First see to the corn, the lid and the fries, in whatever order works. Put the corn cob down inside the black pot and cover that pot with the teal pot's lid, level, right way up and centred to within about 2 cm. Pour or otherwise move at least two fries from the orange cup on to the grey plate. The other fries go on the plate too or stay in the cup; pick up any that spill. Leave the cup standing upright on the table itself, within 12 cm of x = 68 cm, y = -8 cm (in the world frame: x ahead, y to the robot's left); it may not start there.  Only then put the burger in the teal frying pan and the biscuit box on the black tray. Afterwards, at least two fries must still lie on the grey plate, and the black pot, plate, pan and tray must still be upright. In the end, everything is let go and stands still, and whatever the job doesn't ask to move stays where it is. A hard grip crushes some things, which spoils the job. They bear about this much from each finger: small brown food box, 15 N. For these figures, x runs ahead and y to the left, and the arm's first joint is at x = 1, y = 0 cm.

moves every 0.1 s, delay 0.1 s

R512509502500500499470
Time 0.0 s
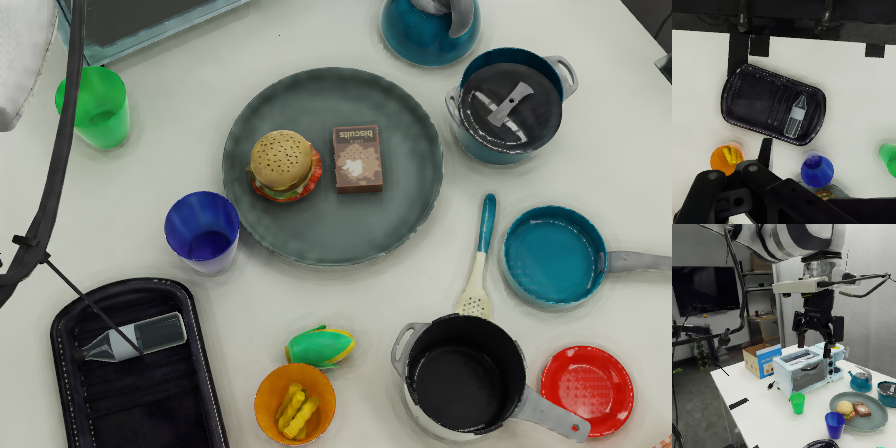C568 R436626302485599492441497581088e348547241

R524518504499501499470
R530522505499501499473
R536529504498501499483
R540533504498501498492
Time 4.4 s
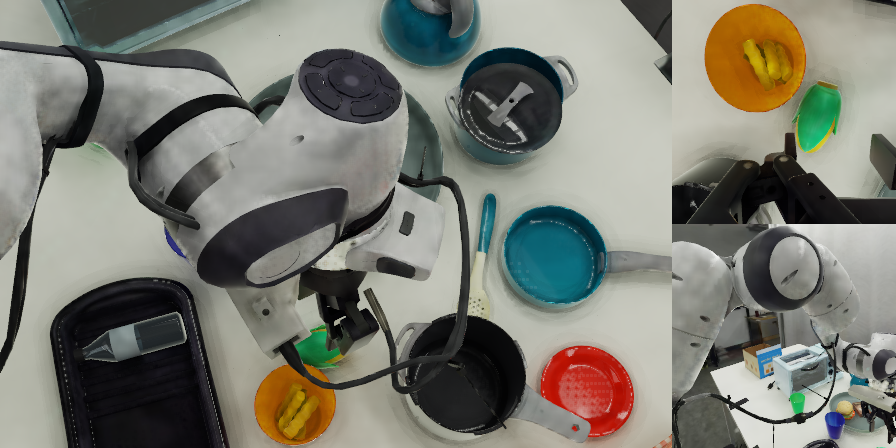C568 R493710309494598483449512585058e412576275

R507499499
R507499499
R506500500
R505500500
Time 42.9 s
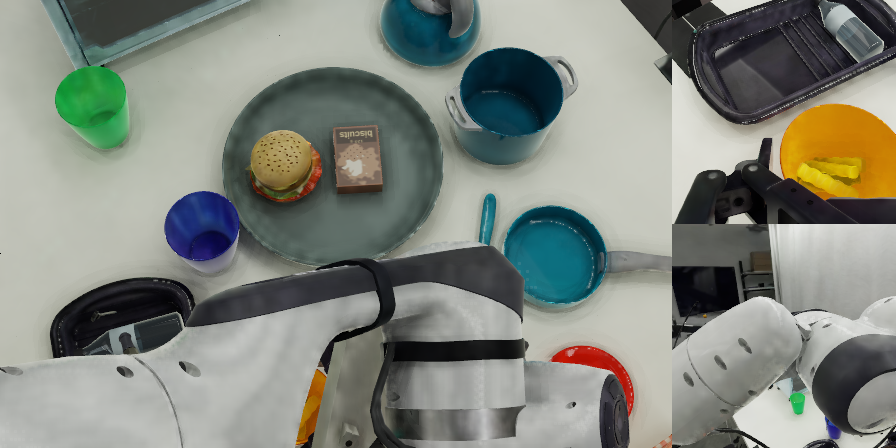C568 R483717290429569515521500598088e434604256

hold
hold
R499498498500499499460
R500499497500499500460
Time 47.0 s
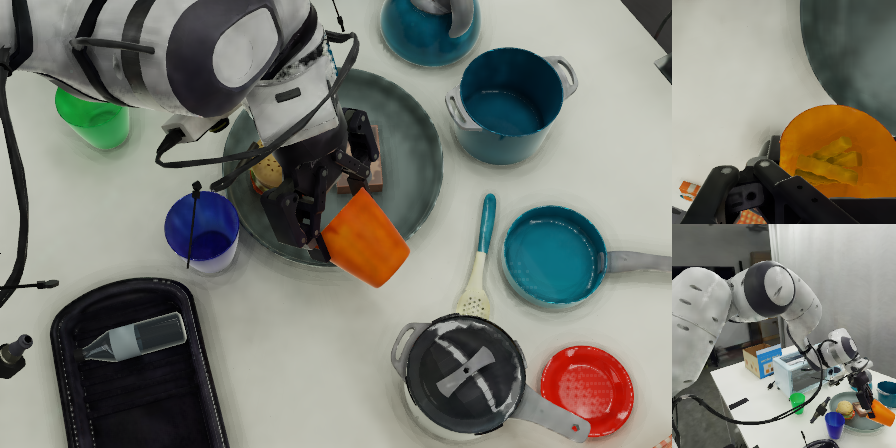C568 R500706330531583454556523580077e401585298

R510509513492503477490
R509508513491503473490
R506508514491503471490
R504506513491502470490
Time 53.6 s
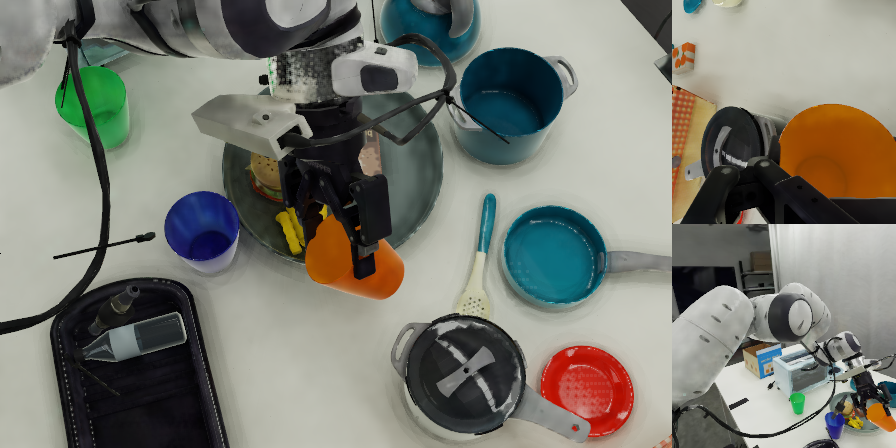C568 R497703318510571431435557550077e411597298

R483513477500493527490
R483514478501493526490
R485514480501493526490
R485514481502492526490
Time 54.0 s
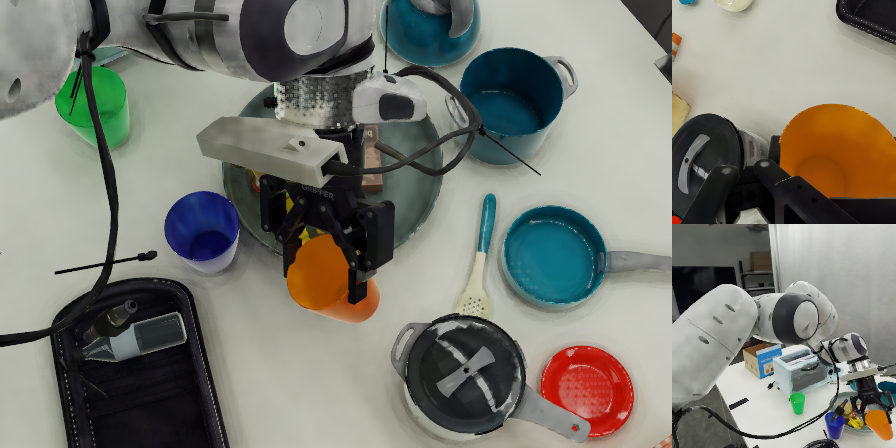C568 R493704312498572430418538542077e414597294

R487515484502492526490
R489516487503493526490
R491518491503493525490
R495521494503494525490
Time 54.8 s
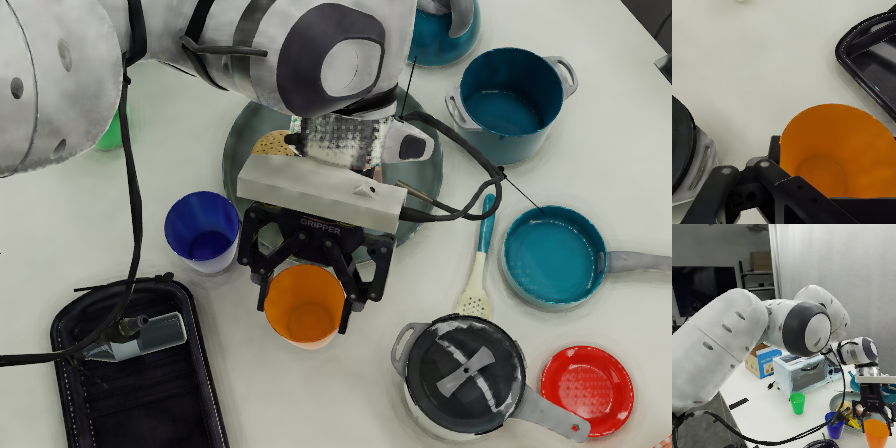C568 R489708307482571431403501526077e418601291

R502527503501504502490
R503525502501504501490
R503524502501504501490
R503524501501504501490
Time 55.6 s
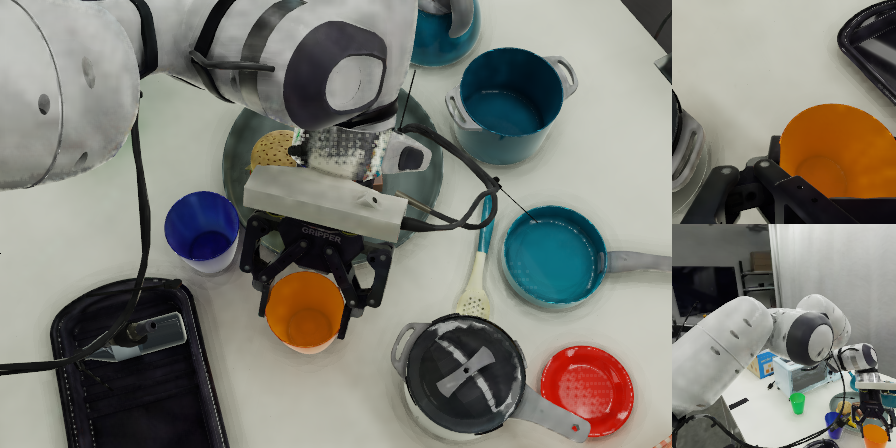C568 R488713307481570431403500526077e420605292

R502516501501504500490
R502516501501504500490
R503514500501504500490
R504510500501503500490
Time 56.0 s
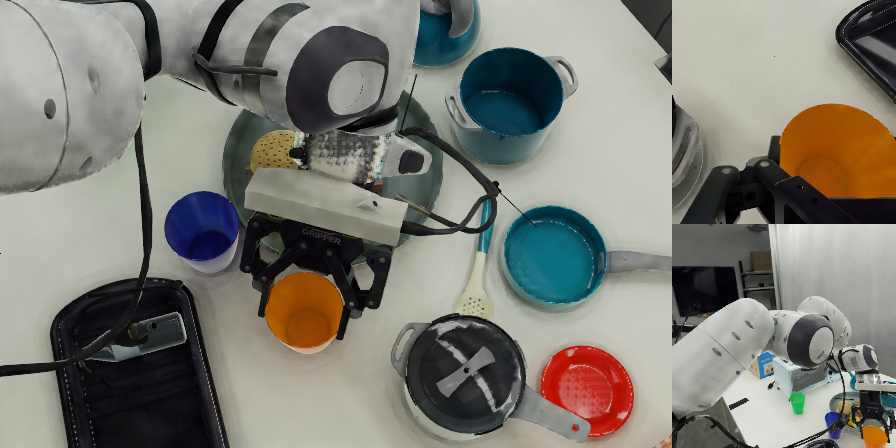C568 R488716308479570432404498527077e420607292

R504505500
R503502501
R501502500
R500502500
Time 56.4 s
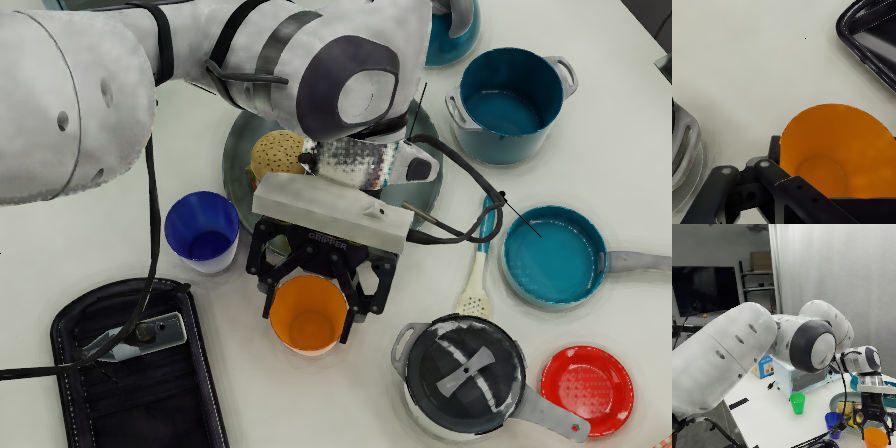C568 R489716308478571433404498530077e421609292

R500502500
R500502500
R500502500
R500502500
R500502500
R500502500
R500502500
R500502500
R500502500500500499514
R500502500500500499511
R500502500500500499511
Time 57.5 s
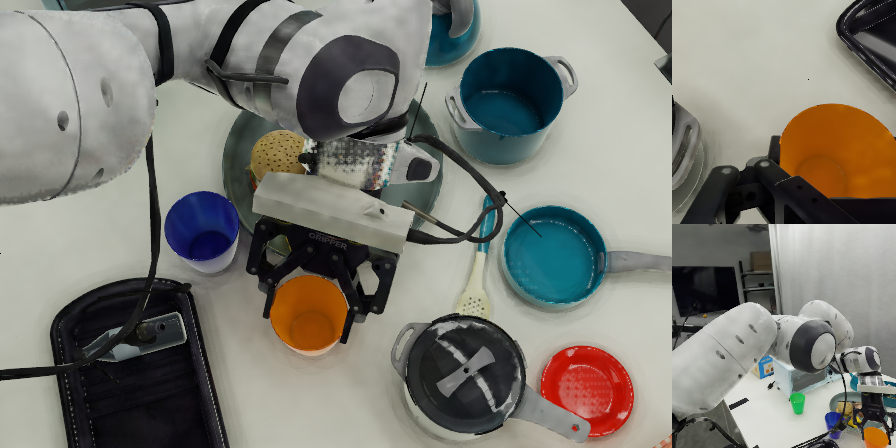C568 R489717308478571433404499529082e421610292

R499500500499500500506
R499494500
R500490501
R500490502
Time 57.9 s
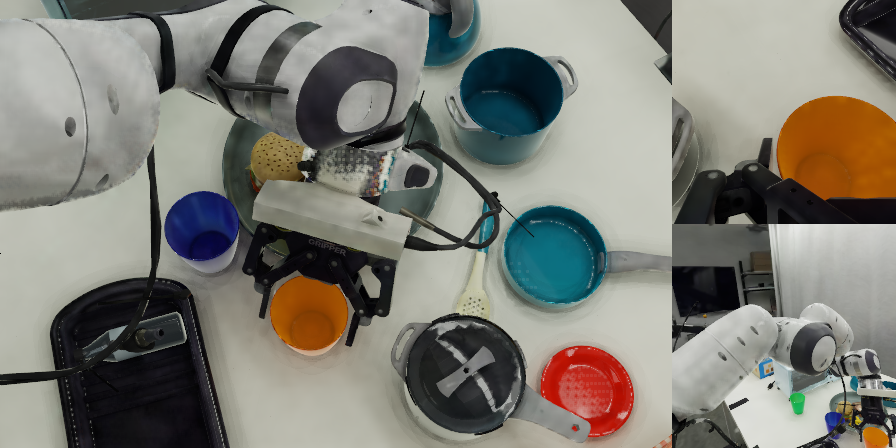C568 R489719307479571433404499529088e421611292

R500490501
R498491499
R498493498
R498495498
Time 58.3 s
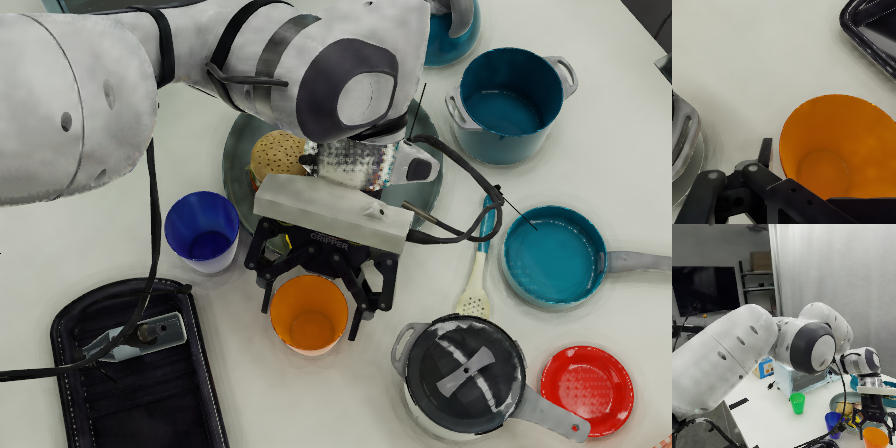C568 R489718308479571433404499529088e421610292

R500483506
R503470514
R504459521503501497500
R505453524506502493500
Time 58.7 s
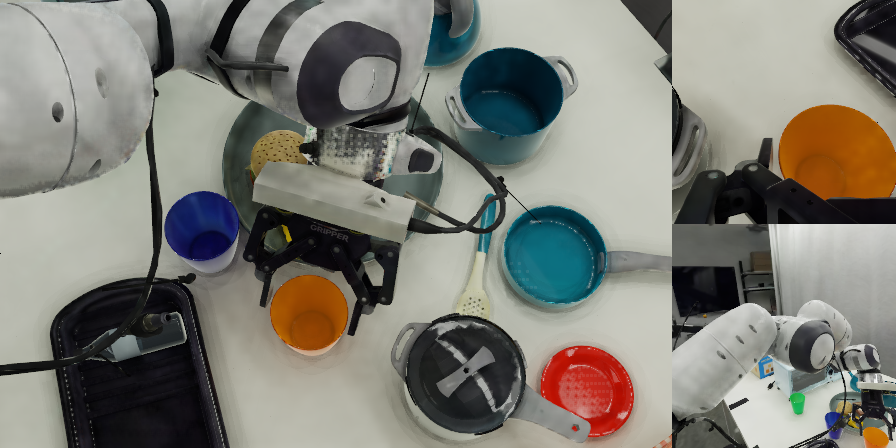C568 R490711310479570432405501530088e420608293

R501458523510505489500
R497464520513508485500
R492475519515510483500
R487482519516511482500
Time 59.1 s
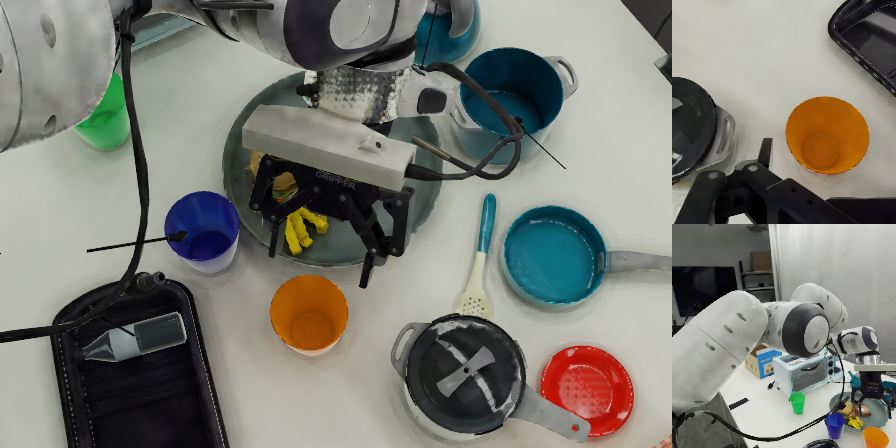C568 R493698319486579440408511536088e416598291

R482487520517511482500
R480489522518511482500
R478491524519511483500
R477492525519511483500
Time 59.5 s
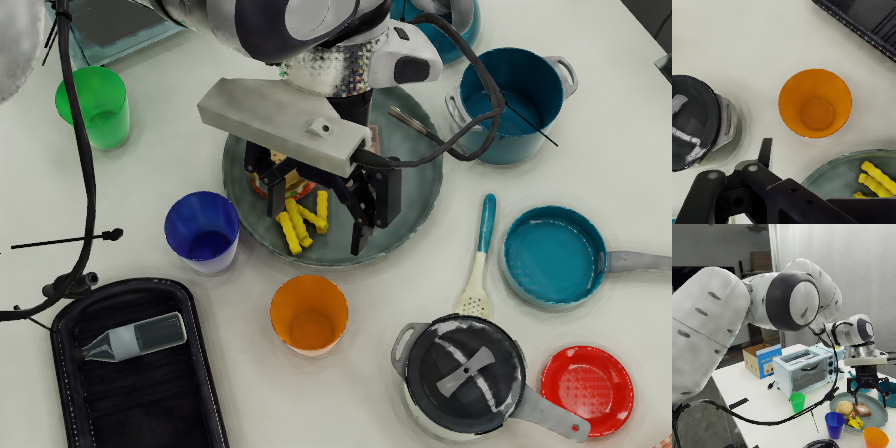C568 R491693326496589454416522550088e410584287

R476494526519512484500
R476496527520512484500
R477498528520512485500
R477499528521512485500
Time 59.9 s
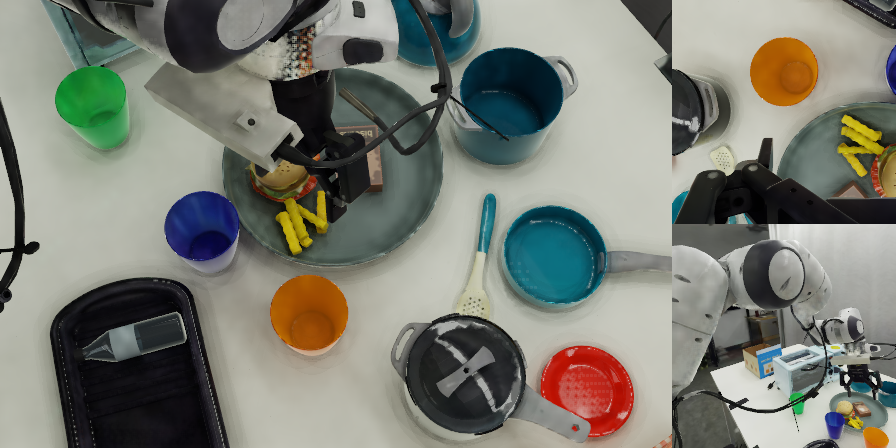C568 R488691336508595470428526564088e404574283

R478501528521513486500
R478503528521513487500
R480505527521512488500
R481507527522512488500
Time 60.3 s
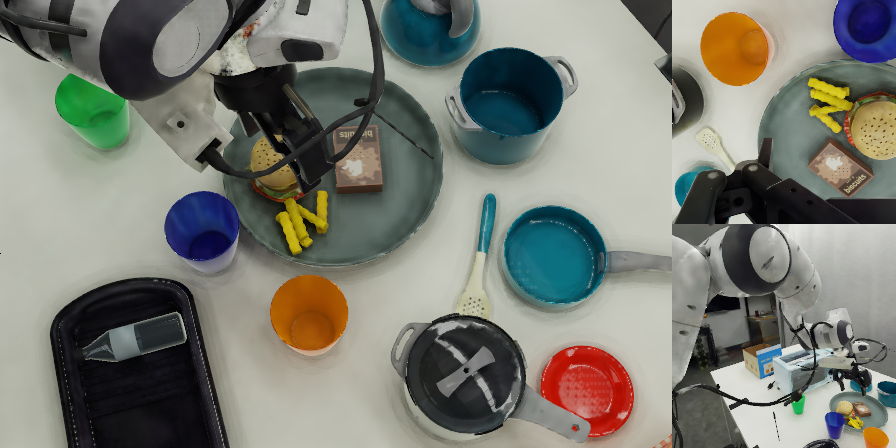C568 R484692346519597488441521578088e399569281

R485510523521511488500
R487512518518510490500
R489511514515508491500
R492506509510504494500
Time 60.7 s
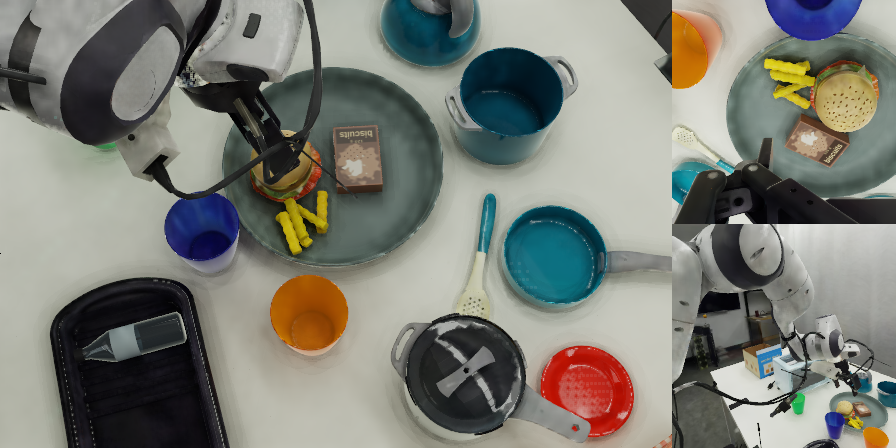C568 R481696352529596503454511588088e396567281

R495506506509503495500
R497506505508502496500
R498508505508502496500
R497510505508501496500
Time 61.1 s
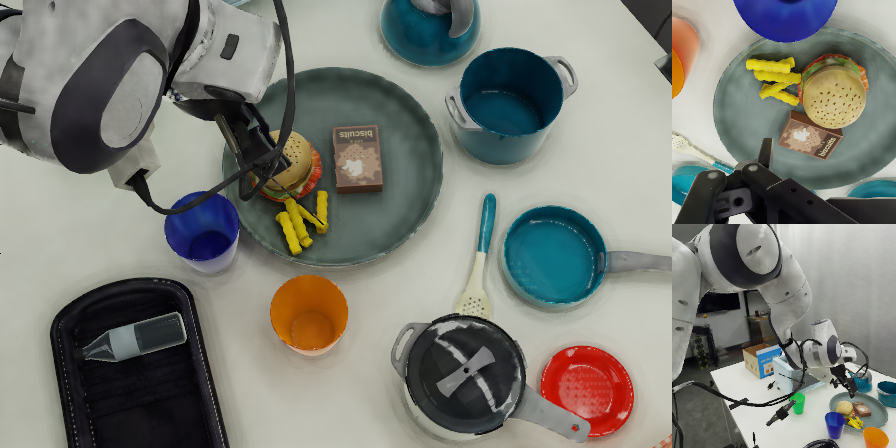C568 R480697354533594508459506591088e396567282

R497512506507501496500
R497514507507501496500
R497513507506501497500
R497510507505499498500
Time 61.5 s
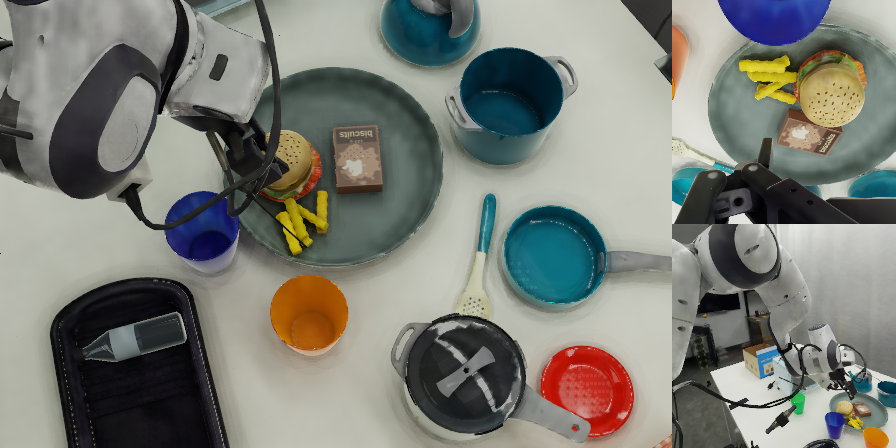C568 R480699354536592513462502593088e395568284

R498507506503498498500
R498505505502498498500
R498504505502498499500
R497505505501497499500
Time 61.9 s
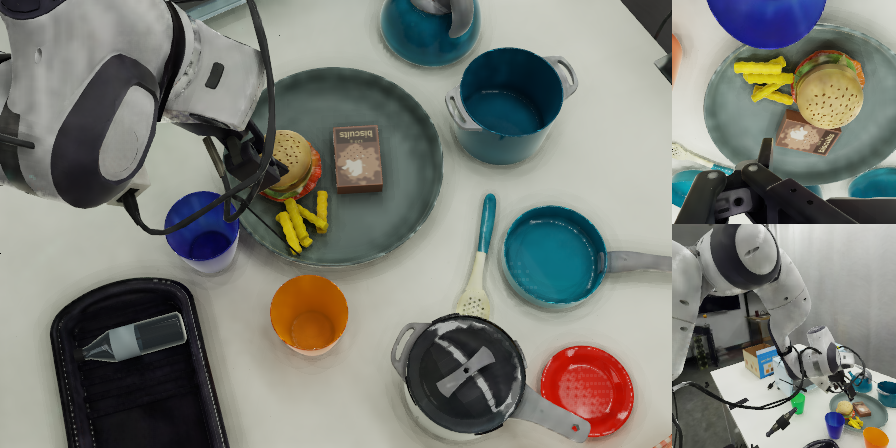C568 R480700355537592514463501593088e395568285

R498505504
R499504502
R500502501
hold
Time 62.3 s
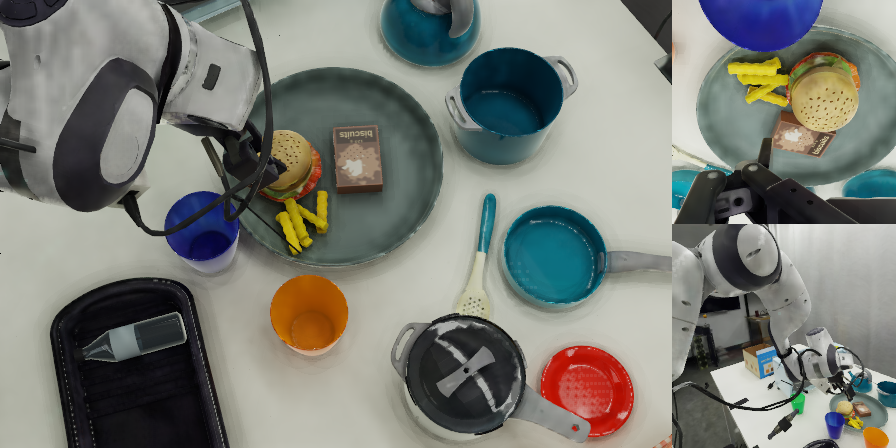C568 R479701355537591515461501592088e396569285

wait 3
R502513501
R503526503
R503526503
R505530505
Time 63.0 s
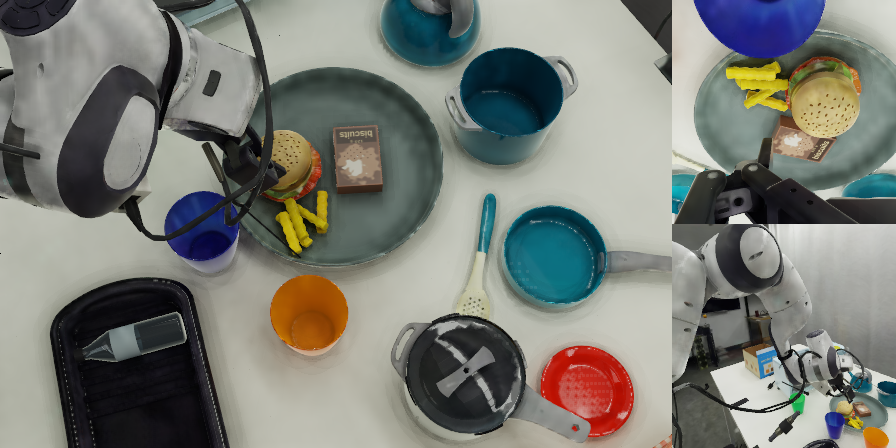C568 R479706355537592515460500592088e397571287

R508529507
R509526508
R509521508
R508518507
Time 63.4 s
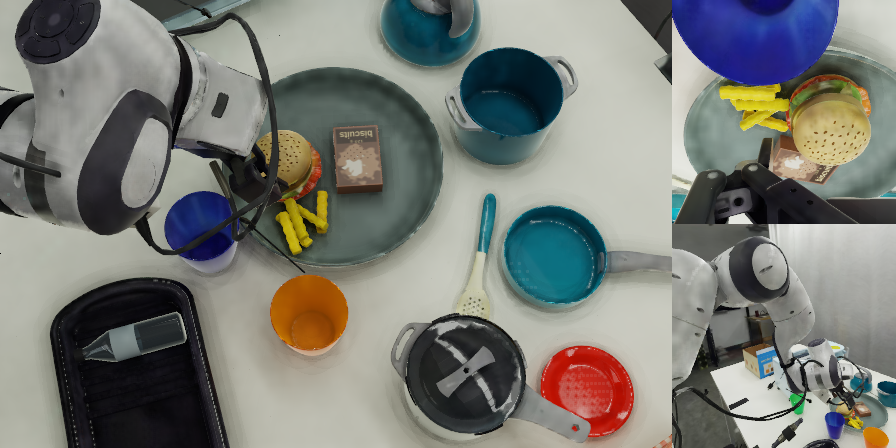C568 R480713355537592515460500592088e399576290

R508515507
R507513506
R507512506
R506511506
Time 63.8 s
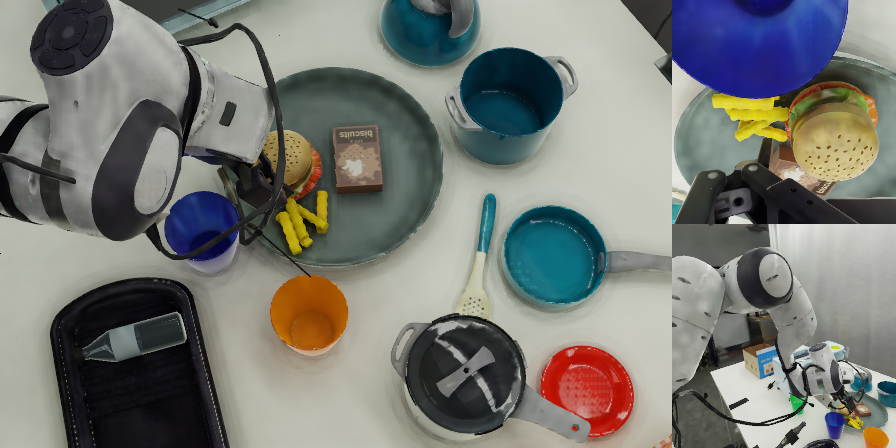C568 R481717356537592515460500592088e401579293

R506511506
R506511505
R505508505
R505506504
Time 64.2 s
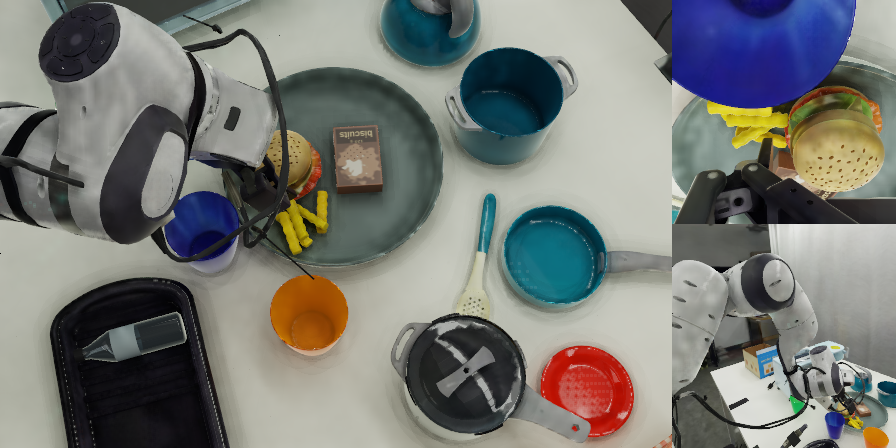C568 R481720356537592515460500592088e402581294

R504503504
R504502504
R504501504500501499460
R503501504500501499460
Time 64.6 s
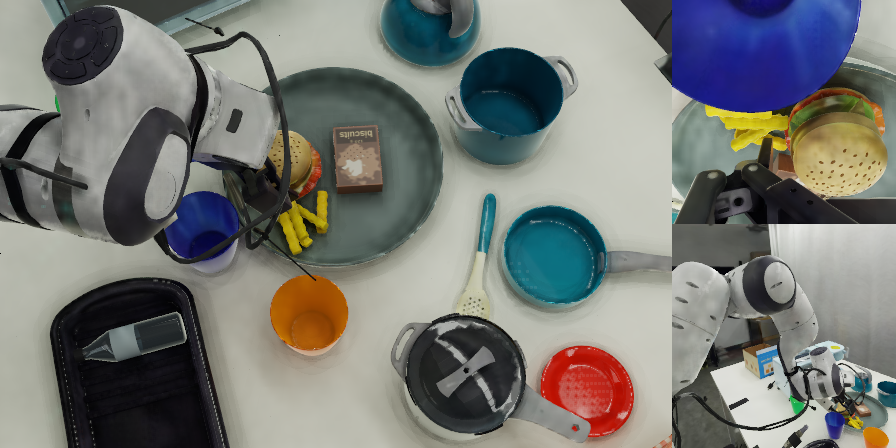C568 R482720356537592516460500592085e402582294

R503501503500501499460
R501502502500500500460
R501501501500500500460
R500502500500500501460
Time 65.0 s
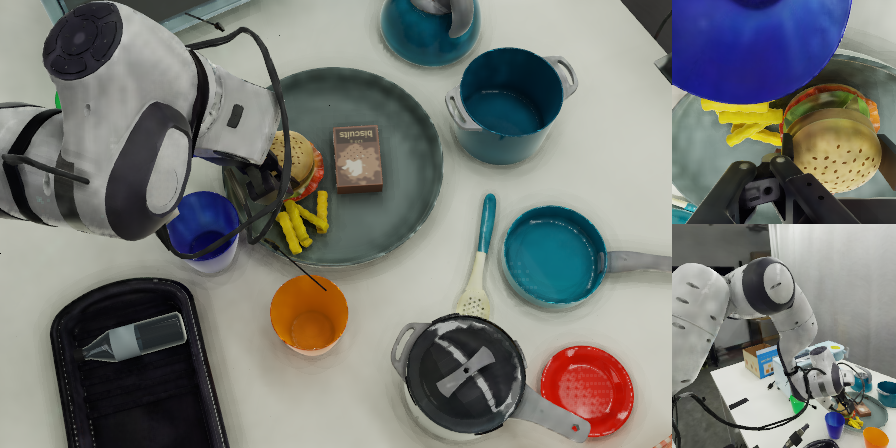C568 R482720357538591516461501592061e402582295

R500502499500500501460
R500502499500500501460
R500502499
R500502499
R499502499
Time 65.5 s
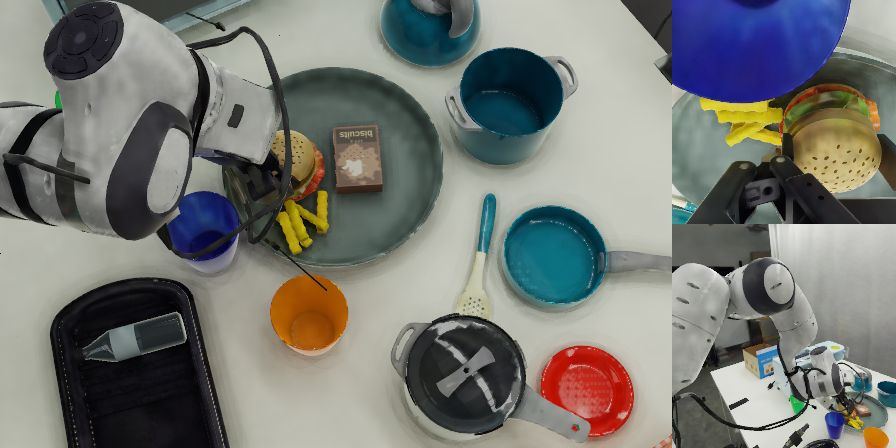C568 R482720357538591516461501592061e402582295

R499502499
R499502499
R499502499
R499502499
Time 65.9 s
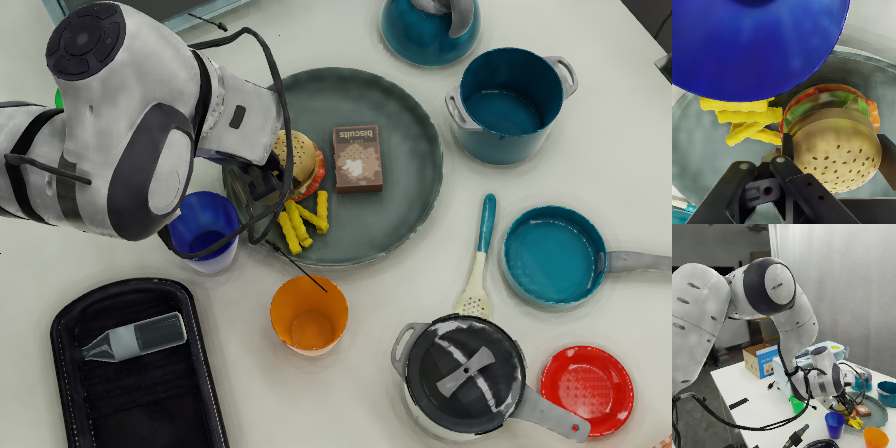C568 R483720357538591516461500592061e402582295

R498502499
R498502499
R498502499
R498502499
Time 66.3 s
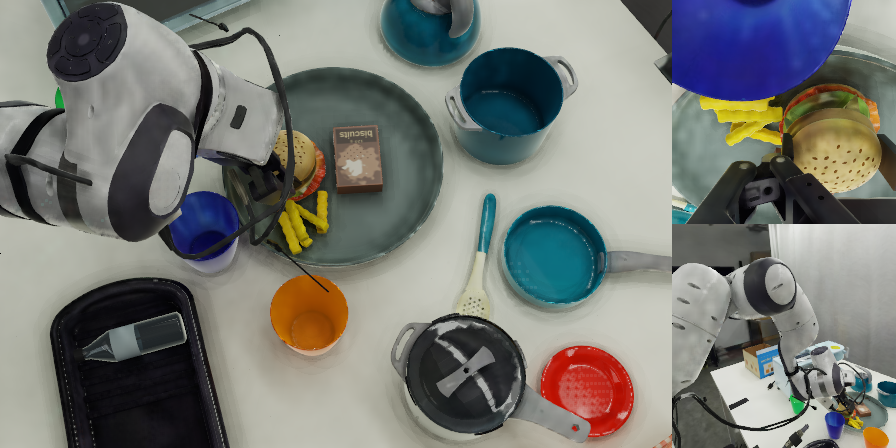C568 R483720357538591516461500592061e402582295

R498502498
R498502498
R498502498
R498502498
R498502498
R498502498
R502486497
R506470496499499500490
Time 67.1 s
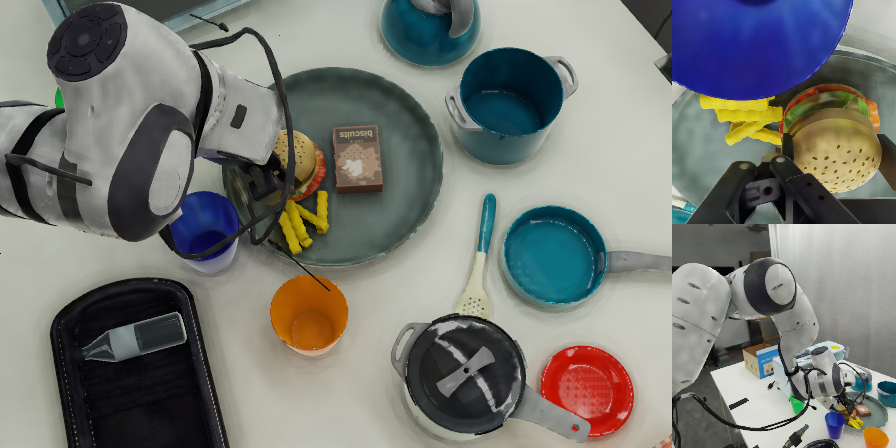C568 R483720357537591516460500592061e403582294

R520466492499497500490
R533462489500496500490
R544460486500495499490
R549465485500495499490
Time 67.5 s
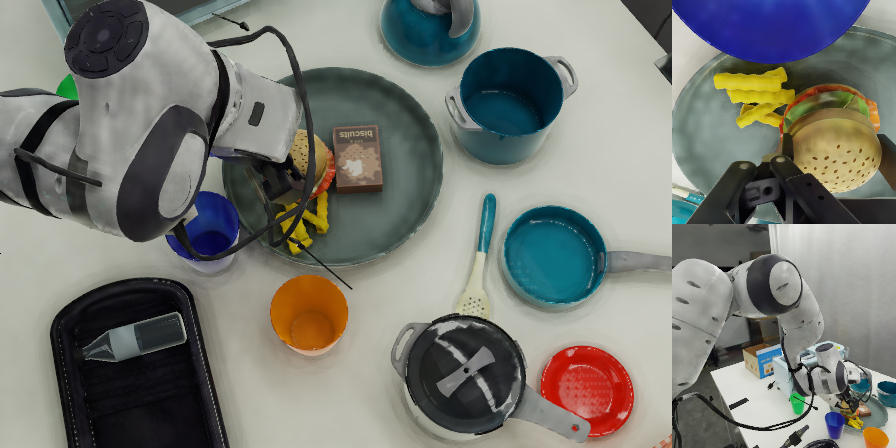C568 R489716355535592517457500590061e407581288

R550470485500495499490
R549474488500494499490
R534480494500496498490
R535484496500496498490
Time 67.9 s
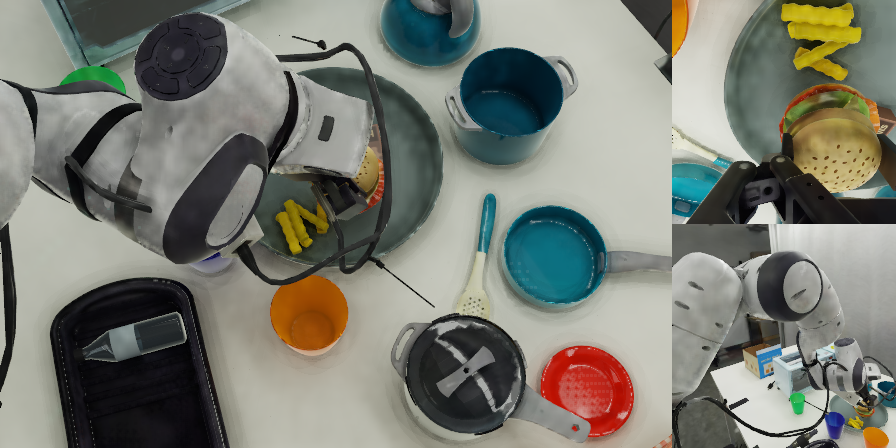C568 R503710349534592519453500588061e413581280

R537488496500495499490
R544488495500494499490
R538488496501496499490
R542489494501496498490
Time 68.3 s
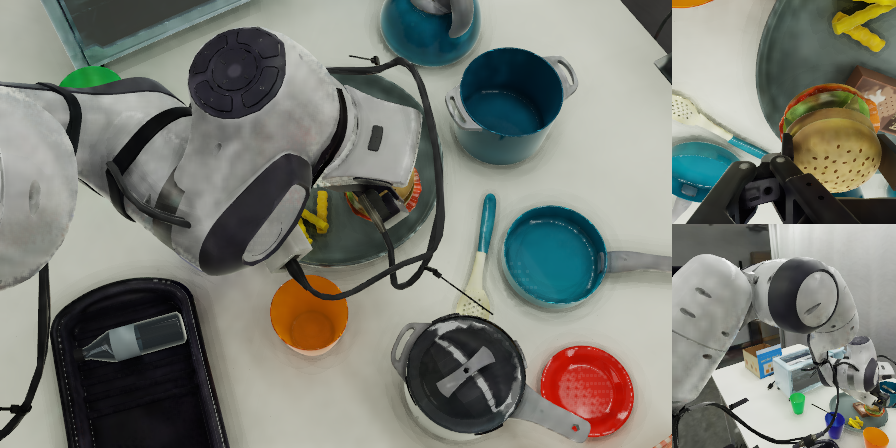C568 R512709346533592520449500586061e418584275

R543490494500495498490
R548490494500494498490
R538490497500496498490
R541490496500496498490
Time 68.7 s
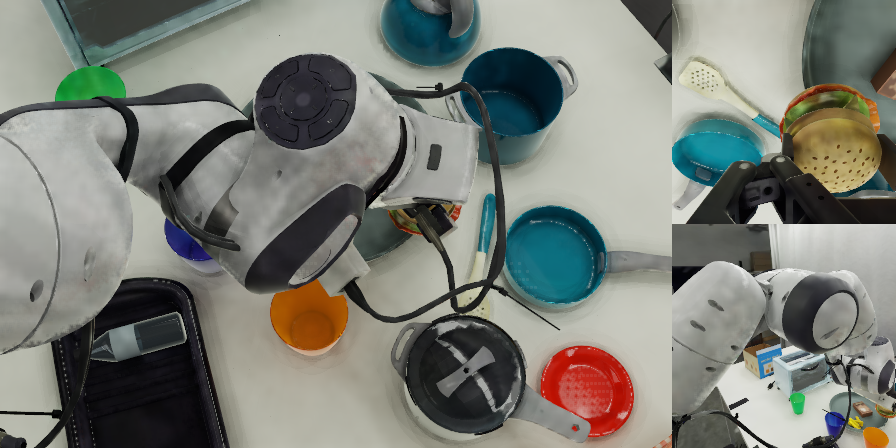C568 R523708342532592522445499583061e423589270

R542491495500495499490
R548491494500494499490
R539491496500496498490
R542492495500496498490
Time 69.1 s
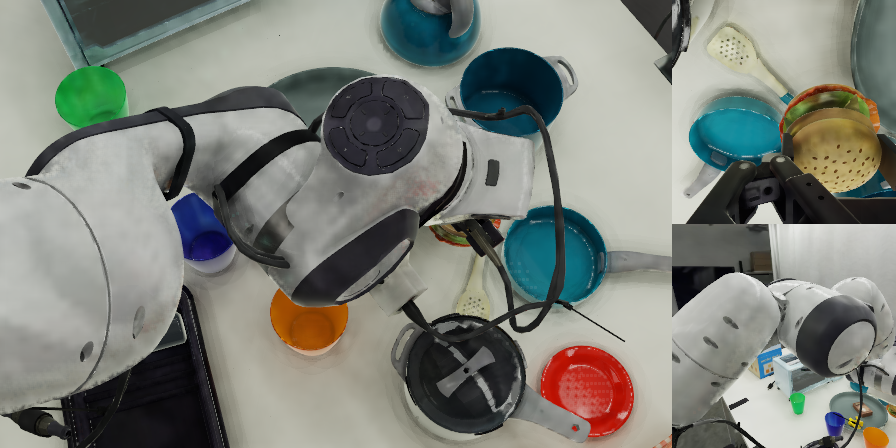C568 R533708338531592524441499581061e428595266

R543494495500495498490
R545493496500495498490
R540493497500496498490
R536495497500497498490
